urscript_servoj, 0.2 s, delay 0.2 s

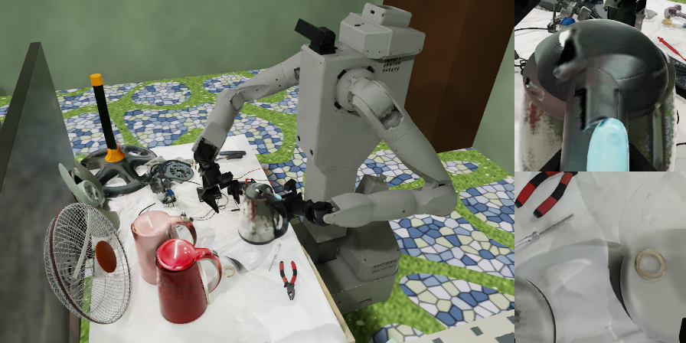R joints -60 -25 76 89 -27 -29 56, 517 167 205, -22 68 -70, 95 30 0, 88. L joints -37 28 13 -128 19 12 53, 341 195 195, 50 -83 -26, -85 -52 2, 30. Camera 793 1271 1131, -27 -78 -56, -94 33 0
servoj([-1.0408, -0.4394, 1.3271, 1.5532, -0.4661, -0.4987, 0.9768]) # right
rq_move(5) # right
servoj([-0.6481, 0.4913, 0.2266, -2.2369, 0.3292, 0.2129, 0.9252]) # left
rq_move(169) # left

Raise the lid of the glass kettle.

servoj([-1.0737, -0.5498, 1.2950, 1.6834, -0.5015, -0.5119, 1.0470]) # right
rq_move(0) # right
rq_move(255) # left
